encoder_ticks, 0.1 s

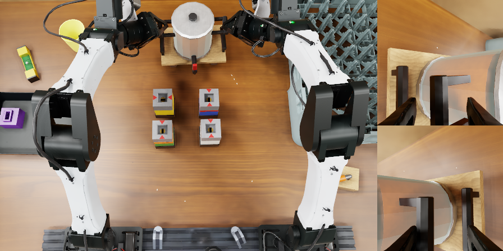R joints 5 131 105 -24 -35 28, 565 -96 125, 46 64 -62, 2 -70 -71, 45. L joints -4 127 99 -19 33 -32, 562 106 135, 52 -60 -60, 1 -70 71, 44. Camera 33 24 898, 30 0 -95, -1 -100 -1
2105,3540,3245,1780,1645,2368,45,2005,3494,3177,1834,2421,1684,44

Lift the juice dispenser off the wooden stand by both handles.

2117,3541,3264,1786,1658,2382,44,2005,3495,3178,1835,2416,1675,44
